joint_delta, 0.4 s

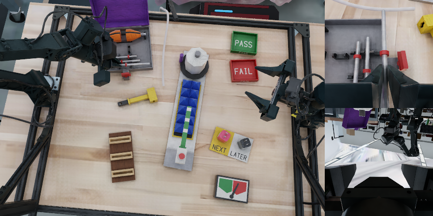R joints 0 1 0 4 19 -5, 56 -224 193, 32 95 3, -94 32 -8, 80. L joints 42 69 25 -10 21 27, 136 213 55, 9 -65 -76, -99 -14 1, 6. Camera -258 27 964, 26 2 -97, 8 -100 0

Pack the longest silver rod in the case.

L565490453528532548494
